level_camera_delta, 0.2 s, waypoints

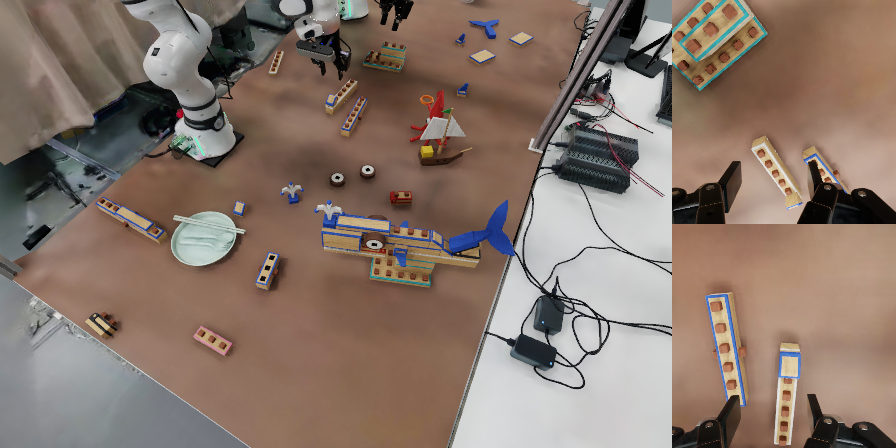R -21 727 1119, 8 98 15, -91 1 42, 60. L 183 673 1330, -21 95 -21, 56 -6 -83, 59. Camera 901, -1 82 57, 100 1 0

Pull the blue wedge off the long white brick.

R493510520502509499501 L471516478499491503501
